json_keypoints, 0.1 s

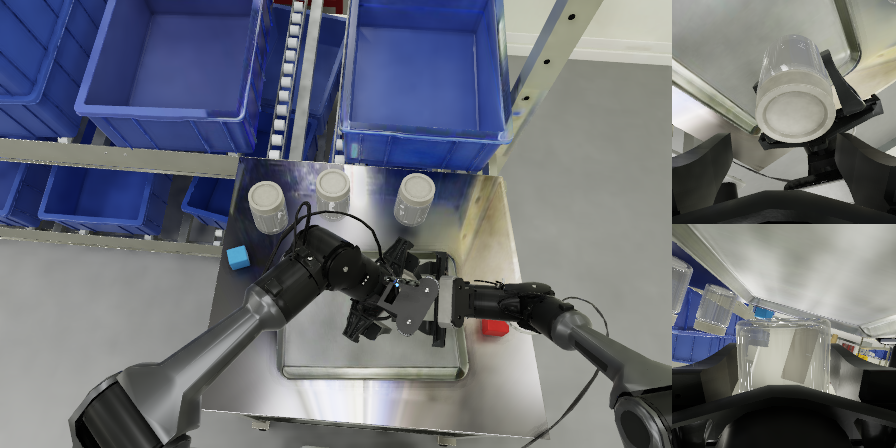R 326 -49 92, 14 91 -39, -96 2 -29, 75. L 284 -28 188, 8 -50 -86, 82 -46 34, 85. Camera 73 58 819, 48 3 -88, 7 -100 1
{"right": {"points": [308.9, -158.3, 139.8, 370.9, -50.3, 106.2, 280.5, -48.4, 78.7]}, "left": {"points": [275.1, 31.1, 292.0, 327.8, -52.4, 205.9, 241.1, -4.4, 170.6]}}

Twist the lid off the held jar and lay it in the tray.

{"right": {"points": [302.4, -154.5, 141.2, 354.9, -45.7, 104.9, 280.5, -45.4, 81.8]}, "left": {"points": [275.8, 30.8, 292.2, 329.0, -52.5, 206.1, 241.9, -4.3, 170.5]}}
